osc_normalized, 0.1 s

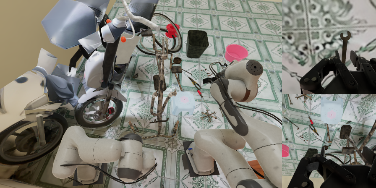R 346 -448 693, 45 1 -89, -1 100 1, 87. L -21 -1 25, 2 5 -100, 96 -29 1, 33. Camera -167 18 1434, 53 -2 -85, -7 -100 -2

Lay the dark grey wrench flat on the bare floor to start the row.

[0.000, 0.000, 0.000, 0.000, 0.000, 0.000, -1.00, 0.003, -0.001, -0.001, 0.000, 0.000, 0.000, 0.06]
